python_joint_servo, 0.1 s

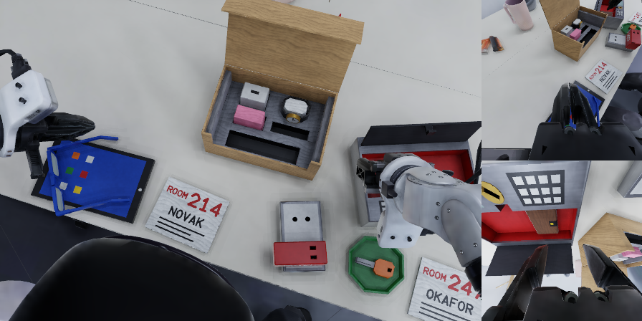R joints -82 -73 74 -1 -67 -45 22, 340 -162 80, 47 17 -87, -32 95 2, 50. L joints -32 121 -66 -13 -83 -21 -40, 240 231 132, 53 -59 -61, -75 -66 -1, 0. Camera 96 -36 669, 29 10 -95, 33 -94 0
right.servo_j([-1.438, -1.276, 1.300, -0.020, -1.165, -0.784, 0.387])
right.gripper.move(0.050)
left.servo_j([-0.563, 2.114, -1.148, -0.221, -1.444, -0.375, -0.707])
left.gripper.move(0.000)

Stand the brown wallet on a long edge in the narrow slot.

right.servo_j([-1.403, -1.312, 1.314, 0.020, -1.287, -0.761, 0.253])
right.gripper.move(0.051)
